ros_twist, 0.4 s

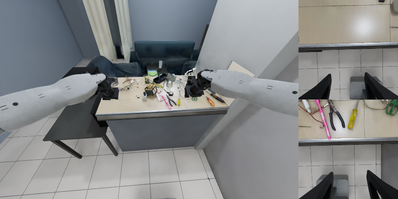R 666 -240 231, 39 1 -92, 1 -100 -1, 49. L 667 277 229, 39 0 -92, -1 -100 0, 49. Base. Head -3 45. Camera 162 56 704, 71 -3 -70, -4 -100 0

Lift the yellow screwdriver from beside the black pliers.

right_twist: {linear: {x: 0.000, y: 0.000, z: 0.000}, angular: {x: 0.00, y: 0.00, z: 0.00}}
right_gripper: {position: 0.050}
left_twist: {linear: {x: 0.000, y: 0.000, z: 0.000}, angular: {x: 0.00, y: 0.00, z: 0.00}}
left_gripper: {position: 0.050}
cmd_vel: {linear: {x: 0.049, y: 0.012}, angular: {z: 0.000}}
head: {pan: 0.00, tilt: 0.00}
